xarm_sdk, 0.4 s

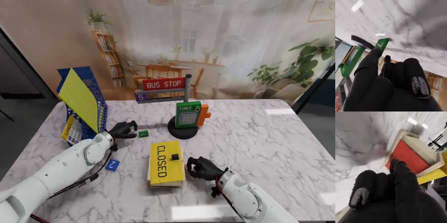R 339 -99 54, -2 97 -24, -98 2 17, 0, tips 29 -134 187, 23 -143 186, -3 -121 122, 12 -123 89, 27 -118 103. L 545 159 53, 14 -84 -52, 98 18 -4, 22, tips -10 124 214, -18 151 199, -22 118 121, -8 119 114, 8 117 107. Camera 90 -12 704, 68 0 -73, 0 -100 0
right.set_servo_cartesian([339.1, -98.7, 54.4, 144.7, 72.6, -125.2])
right.set_gripper_position(0)
right.move_thumb(29.3, -133.9, 186.6)
right.move_index(23.2, -143.2, 186.2)
right.move_middle(-2.7, -121.3, 121.6)
right.move_ring(12.2, -122.9, 88.8)
right.move_little(27.4, -118.5, 103.0)
left.set_servo_cartesian([545.2, 159.0, 52.8, -175.7, 58.2, 104.3])
left.set_gripper_position(194)
left.move_thumb(-10.3, 123.7, 214.1)
left.move_index(-17.6, 151.2, 198.5)
left.move_middle(-22.1, 118.1, 120.7)
left.move_ring(-7.9, 118.6, 113.9)
left.move_little(7.5, 116.6, 106.7)

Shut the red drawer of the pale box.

right.set_servo_cartesian([339.0, -98.7, 54.4, 144.7, 72.6, -125.2])
right.move_thumb(29.2, -133.9, 186.6)
right.move_index(23.0, -143.8, 186.7)
left.set_servo_cartesian([544.2, 163.1, 42.3, -175.0, 65.0, 105.1])
left.set_gripper_position(233)
left.move_thumb(-10.1, 123.8, 214.0)
left.move_index(-17.5, 151.1, 198.4)
left.move_middle(-22.1, 118.2, 120.6)
